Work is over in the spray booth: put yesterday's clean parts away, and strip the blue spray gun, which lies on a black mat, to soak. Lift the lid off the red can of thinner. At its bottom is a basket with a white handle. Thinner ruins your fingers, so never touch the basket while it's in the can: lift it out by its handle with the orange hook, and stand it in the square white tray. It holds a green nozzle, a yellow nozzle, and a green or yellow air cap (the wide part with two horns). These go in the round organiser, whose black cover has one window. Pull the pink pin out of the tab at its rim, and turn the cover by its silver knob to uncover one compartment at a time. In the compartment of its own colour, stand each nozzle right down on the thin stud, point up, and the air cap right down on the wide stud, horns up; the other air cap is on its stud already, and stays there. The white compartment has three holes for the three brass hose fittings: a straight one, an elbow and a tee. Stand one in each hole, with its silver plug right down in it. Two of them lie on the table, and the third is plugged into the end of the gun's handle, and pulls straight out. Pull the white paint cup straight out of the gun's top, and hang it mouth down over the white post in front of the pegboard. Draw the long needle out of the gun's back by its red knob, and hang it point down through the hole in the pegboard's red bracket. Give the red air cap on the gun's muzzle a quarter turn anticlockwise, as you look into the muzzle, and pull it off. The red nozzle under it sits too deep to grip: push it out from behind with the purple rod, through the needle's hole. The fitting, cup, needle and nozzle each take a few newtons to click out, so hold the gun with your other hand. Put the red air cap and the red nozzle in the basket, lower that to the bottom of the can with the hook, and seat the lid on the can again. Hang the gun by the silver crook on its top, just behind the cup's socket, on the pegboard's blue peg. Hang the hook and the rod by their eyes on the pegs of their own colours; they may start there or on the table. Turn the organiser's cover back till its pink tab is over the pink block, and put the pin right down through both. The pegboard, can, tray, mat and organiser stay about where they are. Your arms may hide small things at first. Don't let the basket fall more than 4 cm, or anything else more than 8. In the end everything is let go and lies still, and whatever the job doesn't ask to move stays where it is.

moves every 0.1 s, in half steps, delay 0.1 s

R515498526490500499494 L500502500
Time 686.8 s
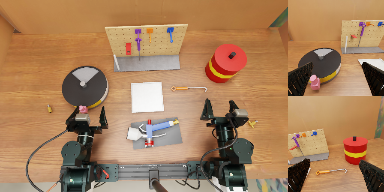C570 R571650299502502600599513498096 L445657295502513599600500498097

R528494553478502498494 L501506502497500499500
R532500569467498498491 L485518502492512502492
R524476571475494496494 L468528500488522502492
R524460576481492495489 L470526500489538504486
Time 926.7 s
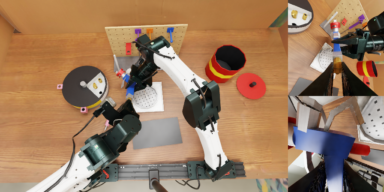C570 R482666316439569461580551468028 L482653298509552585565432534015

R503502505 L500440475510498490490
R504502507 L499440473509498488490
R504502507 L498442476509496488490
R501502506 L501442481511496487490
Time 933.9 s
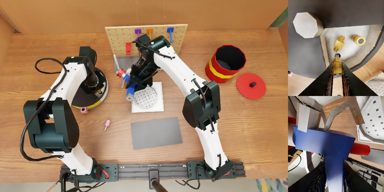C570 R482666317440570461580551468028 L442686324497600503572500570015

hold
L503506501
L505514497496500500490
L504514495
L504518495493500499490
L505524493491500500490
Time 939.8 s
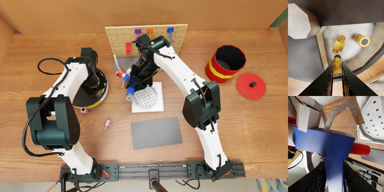C570 R482666317440570461580551468028 L442689324498600501571501570015

L494518497
L494520497495500503490
L494520497495500503490
L494520497495500503490
L494520497495500503490
L494520497495500503490
L495518496495500503490
L495518496495500503490
L495516496
L495510496
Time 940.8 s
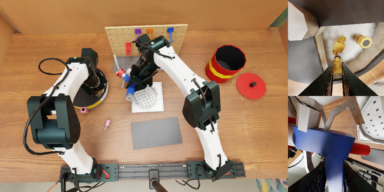C570 R482666317440570461580551468028 L442690324498600500572501570015

L495506496
L495506496
L495506496
L495506496
L495506496
L495506496
L495506496
L495506496
L495504496
L495504496
R504494495 L495504496
R509490491 L496504497
R515488482512494500490 L496504497498500501514
R523486471522486502490 L496504497498500501512
R534480463534478504490 L496504497498500501509
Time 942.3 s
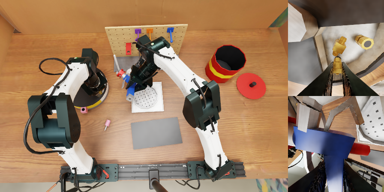C570 R483668316440570461580551469028 L441691324496600499572503570021

R540466464546474504490 L505492502
R541464463553470505490 L507490501503500494500
R543472462555470504490 L507490501
R544484459551468501490 L506478503506500494500
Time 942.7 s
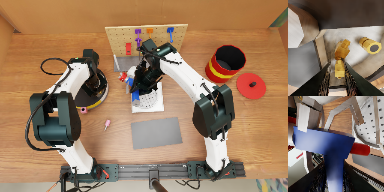C570 R488667312441574469580559488028 L441692324495600498571505570026

R546492458550468499490 L506466506509500495500
R544496459552468498490 L506454503511500496500
R544496459552468498490 L506440503514500497500
R544496459552468498490 L509428504519500496500
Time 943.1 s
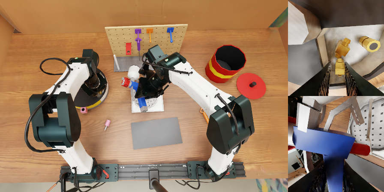C570 R493667307443579479578561514028 L441691323495600498571504570026

R545498461552468498490 L511422503520502495500
R546502463552468498490 L512418500520502495500
R546504463552468498490 L514416497520504495500
R542506465549470498490 L539426487515514489500
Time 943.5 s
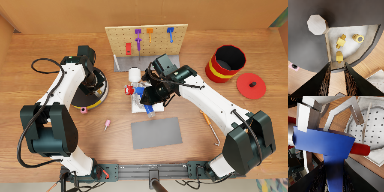C570 R499668302443581490572556540028 L441681323495600506571499570026

R539506467545472498490 L564436480511526482500
R533506472537476497490 L570452481507528480500
R534508474537478496490 L587456479504534475500
R537510477539480496490 L594458471503538473500
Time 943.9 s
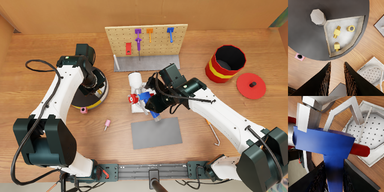C570 R504669298442581499564547560028 L445673320499600508577496564026

R536508478535484497490 L586458477506536474500
R536508478535482497490 L589448482510536474500
R536512478536480498490 L592442485509538472500
R534512479533484498490 L585444489510536474500
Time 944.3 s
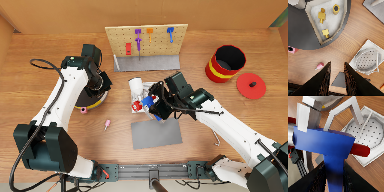C570 R507670295440580506556537574028 L456670315509599505585490551026

R536516475535482497490 L589444491512536473500
R539516476540480498490 L590440489513536470500
R545520470545476498490 L601438480512542468505
R545522470547474499490 L606438477511544466505
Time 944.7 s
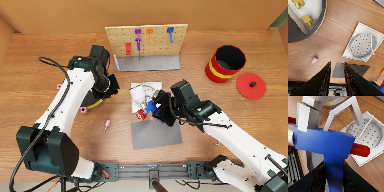C570 R511671291437576513547523585028 L466667311518598501591483537027

R534518479533482498490 L583446488511532471500
R531520478533482498490 L576458489508530473500
R532522475537480500490 L576468487503530473500
R537526468539476501490 L594466479502538471500
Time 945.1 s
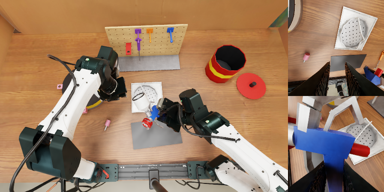C570 R515673288434572521536505593028 L476665307526596496594475523030

R535528464541474500490 L607464474502542467500
R524524473530478500490 L590468481502534471500
R525526470531478499490 L585472480500532472500
R526528469535476501490 L584472478500532470500
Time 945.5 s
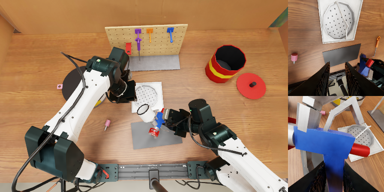C570 R520676285431567527525487596028 L487663303534594490594467507030

R526526472535476501490 L599470472500538468505
R518520479531476501490 L608470467499542466505
R510514485522482502490 L591472474499536469500
R506512485512488500490 L585474475499534469500
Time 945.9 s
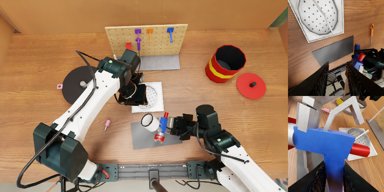C570 R523678283427561531515470594028 L498662298540590482590458491035

R503512485504494500490 L579474477498530471500
R504512486 L579474477499530473500
R505514488 L573474480499526473500
R505516488 L555476488499518478500
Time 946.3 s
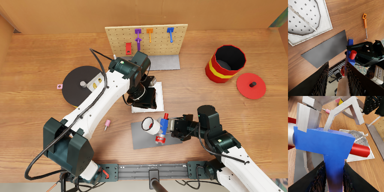C570 R523678282425559531511465593028 L506662295544586475585451480035

R504512491 L547480485498516480500
R503504496 L543484487498516480500
L544486484497516483500
L542488485497514483500
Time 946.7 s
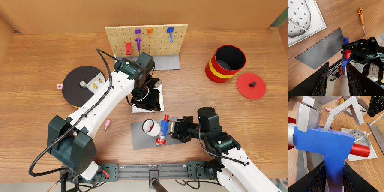C570 R524679281425559530510466593028 L510662293545585471582448476035

L542486485497514483500
L540486485497512483500
L541488484496512484500
L536486487496510484500
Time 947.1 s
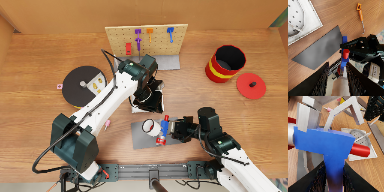C570 R524679281425559530511466593028 L512663291545584468580447473035

L532486491497508486500
L529484495498506485500
L528482496499506487500
L528482496499506487500
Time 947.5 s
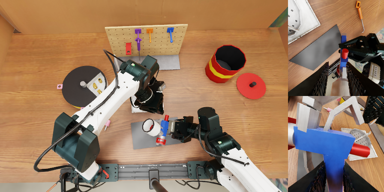C570 R524679281425559530511466594028 L513664290545583466579446472035

L528482496499506487500
L523484496499504489500
L517488497500502491500
L509492500
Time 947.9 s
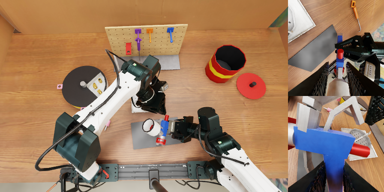C570 R524679281425559530511466594028 L515662289548581465576442471035

L505496502
hold
hold
hold
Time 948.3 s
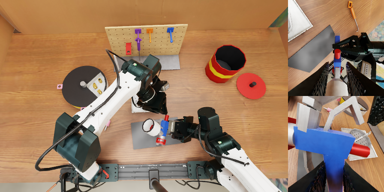C570 R524679281425559530511466594028 L516661289549580465575441471035

hold
L495510496497500504500
L491518489494500506500
L503534485494500506500
L513546479495500507500
L508546473491500509500
L502548471488498511500
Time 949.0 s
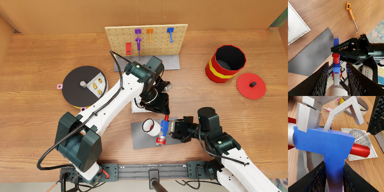C570 R524679281425559530511466594028 L519664289550580465574440468035

L499546478490496510500
L497540479490496510500
L494538476490496510496
L493536479491494509500
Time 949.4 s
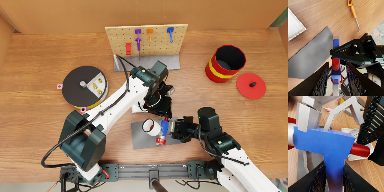C570 R524679281425559530511466594028 L522668287549580464574441469034

L493536479491496509500
L491530480491496509500
L494518490495496507500
L497510495498496505500
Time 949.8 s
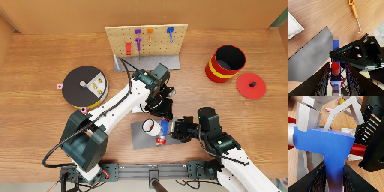C570 R524679281425559530511466594028 L523670286549580464574441469032

L495510496498496505500
L495510496497496506500
L491510496497496506500
L491510496497496506500
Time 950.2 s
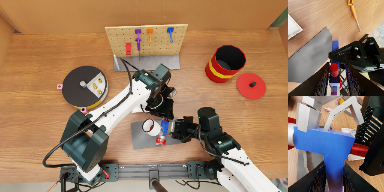C570 R524679281425559530511466594028 L524670286549580464574440469032

L491510496497496506500
L491510496498498505500
L491510496
L491510496
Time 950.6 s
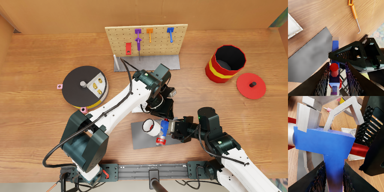C570 R524679281425559530511466594028 L524670286549580464575441470032

L491510496
L494508497
L496504497
hold
